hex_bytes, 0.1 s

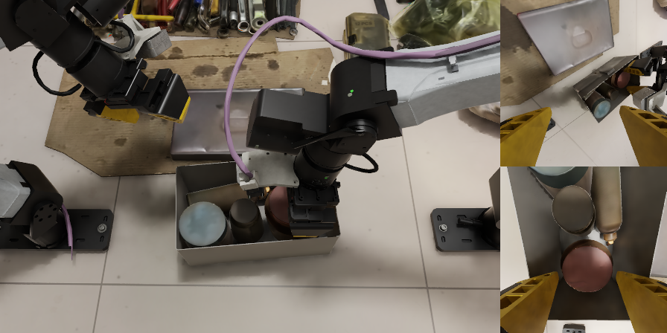R 39 615 276, -22 97 -2, -7 0 100, 78. L -161 529 370, 46 89 -7, 83 -45 -33, 93. Camera 707, -4 88 47, 100 5 0

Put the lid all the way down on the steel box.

8028027F080080080019C800800800800800800002
